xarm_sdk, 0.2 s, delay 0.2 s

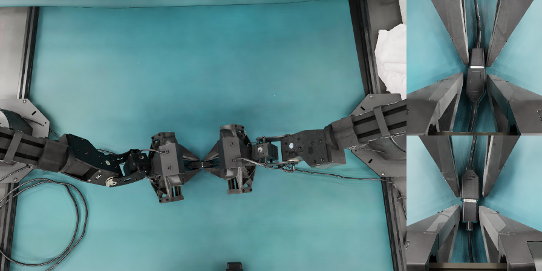R -65 -22 14, -6 76 -64, 100 8 0, 13. L -68 13 14, 10 -76 -64, -99 -14 1, 17. Camera -128 -6 676, 20 0 -98, -2 -100 0
right.set_servo_cartesian([-64.7, -22.1, 13.5, 179.9, -50.0, 94.6])
right.set_gripper_position(200)
left.set_servo_cartesian([-68.1, 12.9, 13.6, 179.2, -50.3, -81.4])
left.set_gripper_position(253)

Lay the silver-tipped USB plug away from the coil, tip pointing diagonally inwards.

right.set_servo_cartesian([-63.1, -24.4, 35.7, 179.9, -49.9, 94.3])
right.set_gripper_position(0)
left.set_servo_cartesian([-67.7, 14.3, 36.0, 179.0, -49.6, -81.1])
left.set_gripper_position(0)
